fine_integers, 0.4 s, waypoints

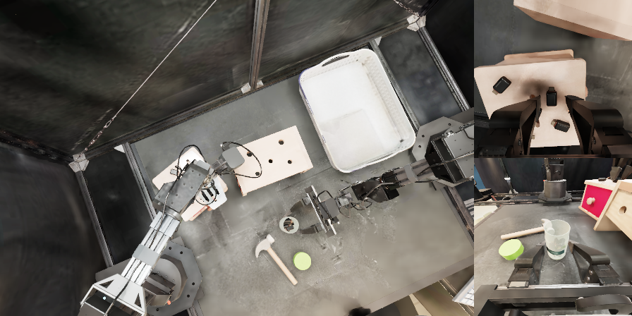R -6 69 38, -2 97 -25, 100 2 0, 46. L 191 255 128, 1 0 -100, -98 -21 -1, 30. Camera 77 207 1058, 15 -7 -99, -40 -92 0
-647,6877,3757,-13772,-14011,-10650,4609,19066,25502,12802,-24443,19664,-136,3032

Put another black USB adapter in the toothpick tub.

-546,6614,3561,-13932,-14093,-10587,72,19209,25631,12370,-24536,19642,-56,3058
